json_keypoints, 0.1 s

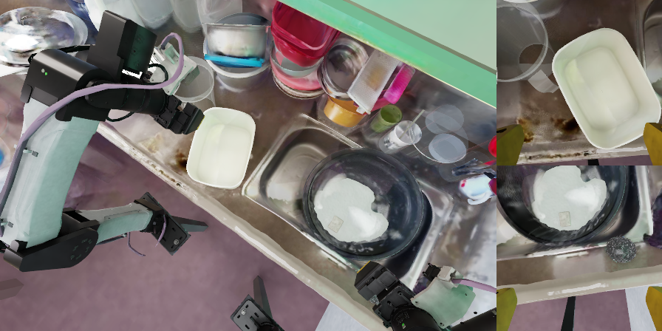R 279 -278 298, 42 -1 -91, 0 -100 2, 91. L 274 288 318, 47 3 -88, 7 -100 1, 85. Camera 179 -7 776, 20 19 -96, 67 -74 -1
{"right": {"points": [229.1, -275.9, 407.3, 278.9, -221.9, 297.3, 279.4, -333.2, 299.2]}, "left": {"points": [217.5, 285.2, 424.0, 277.1, 236.1, 318.3, 270.0, 340.4, 317.6]}}

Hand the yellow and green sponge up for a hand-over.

{"right": {"points": [275.8, -262.8, 358.7, 311.4, -215.5, 243.7, 313.0, -312.2, 245.1]}, "left": {"points": [213.7, 336.6, 414.4, 280.2, 306.8, 310.4, 254.2, 385.2, 304.3]}}
